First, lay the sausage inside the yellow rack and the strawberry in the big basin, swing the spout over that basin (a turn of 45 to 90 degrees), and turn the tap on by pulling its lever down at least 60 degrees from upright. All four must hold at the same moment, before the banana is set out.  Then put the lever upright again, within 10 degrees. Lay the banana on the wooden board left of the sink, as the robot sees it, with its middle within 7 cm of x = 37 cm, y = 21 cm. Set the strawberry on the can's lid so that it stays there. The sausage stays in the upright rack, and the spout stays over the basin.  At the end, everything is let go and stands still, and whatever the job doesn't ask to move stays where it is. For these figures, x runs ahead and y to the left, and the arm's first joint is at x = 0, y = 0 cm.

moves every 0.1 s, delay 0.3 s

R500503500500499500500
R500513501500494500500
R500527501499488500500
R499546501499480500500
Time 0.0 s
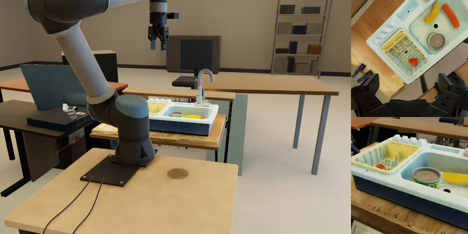C519 R481529574497600499554501416085

R496563500498472500500
R493579497498466501500
R490592493497460501500
R486600488497456501500
R482605483497454501500
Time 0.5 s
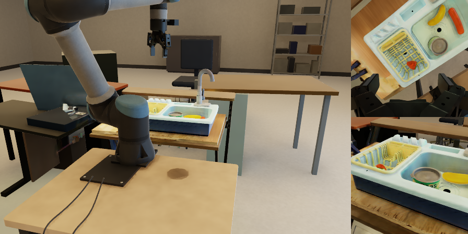C519 R480543574497600497571500430085

R478605478497453502500
R476601473497455502500
R475594470497458502500
R475582470497462502500
R478568472498468502500
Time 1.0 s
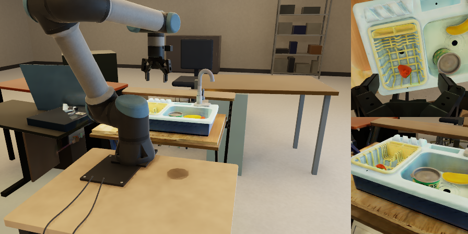C519 R476573570498600494595500469085

R482550477498476502500
R488533484499485501500
R492520490499491501500
R495511494499496500500
R497506496
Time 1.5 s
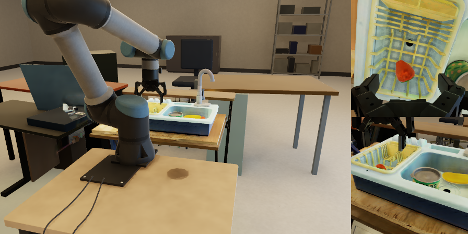C519 R470591563499600491600501498085

R498504497
R498503497
R498502498
R499502498
hold
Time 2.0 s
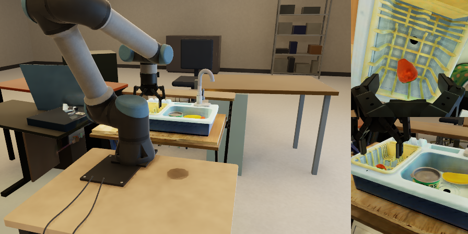C519 R470593562499600491600501502085

hold
hold
hold
hold
R500500501500500500462
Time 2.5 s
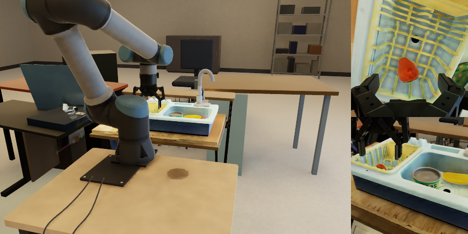C519 R469594561499600490600501502085

R500501501500500500462
R500502501500500500462
R499503501
R499508501499496500470
R498512500499492501485
R498516500498492501500
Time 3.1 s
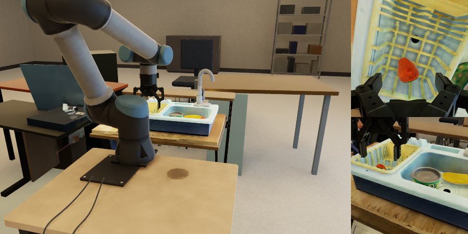C519 R469594562499600490600501502062

R498519499499493501500
R498520498499495500500
R499521498499497500500
R499518498
R499514498
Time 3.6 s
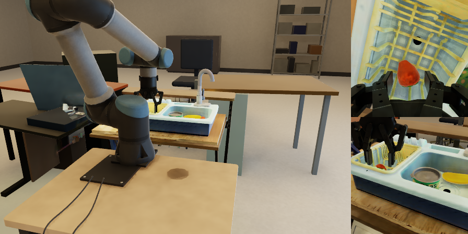C519 R469598562499599489600502508047

R499509499
R499506499
R499503500500499500460
R499502500500500500460
R499501500500500500460
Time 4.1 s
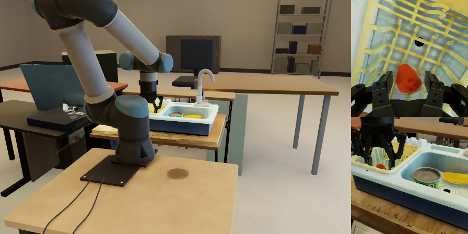C519 R469603561499599489600502509047

hold
R500500500500500500461
R500500500500500500466
R500500500500500500467
R500500499500500500467
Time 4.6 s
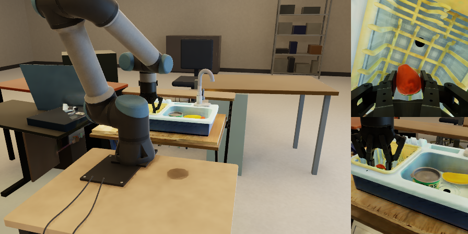C519 R469603561499599489600502509034

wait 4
R500494501
R500488501
R500487501
R501483503
R501480504
R501482504
R501479504501501500490
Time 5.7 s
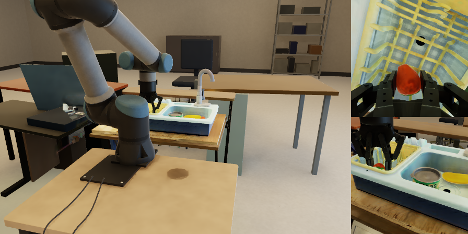C519 R468601561499599488600502509033

R502477504501502500490
R502480503
R502479503501504500490
R502477503501506500490
R502481503501506500490
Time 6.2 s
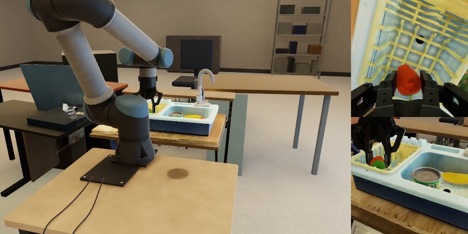C519 R468596561499599488600503508033

R502479503501507500490
R502477503501508500490
R502480503501506500490
R502484503501505500490
R502489502501503500490
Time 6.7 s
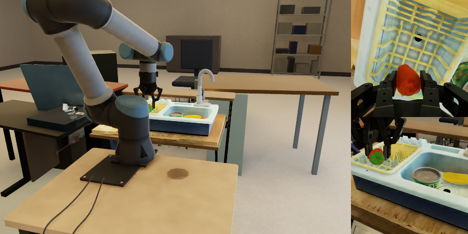C519 R468590561497599488600503502033

R502493502
R502495502
R502496502
R501496502
R501497502
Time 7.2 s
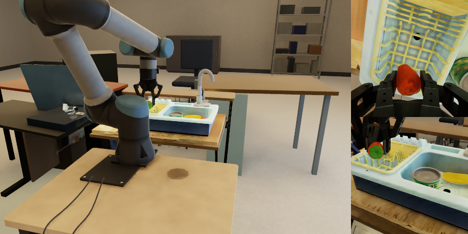C519 R468588562497599488600503500033

hold
hold
hold
hold
hold
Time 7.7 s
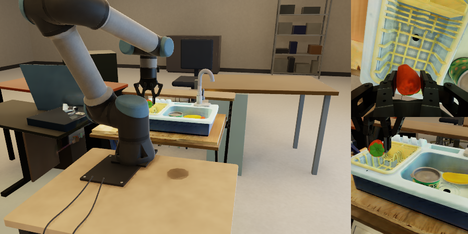C519 R469587562497599489600503499033

R508500504500506500490
R531499513501520502490
R563497523501539504490
R593497528502556506490
R610499526502563507490
R602500518502556506490
R576501510501541505490
R548502504501525503490
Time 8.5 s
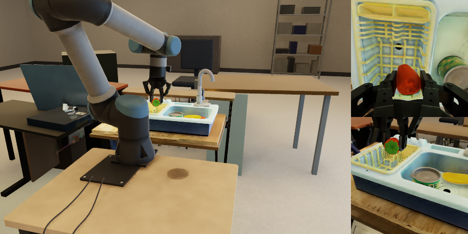C519 R484586568491599493594506466033

R526502501500513502490
R513501501500506501490
R506501500
R503501500
hold
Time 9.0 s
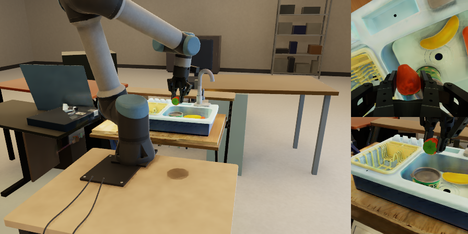C519 R502586570485599498576510436033

hold
hold
hold
hold
R499506501500501500490
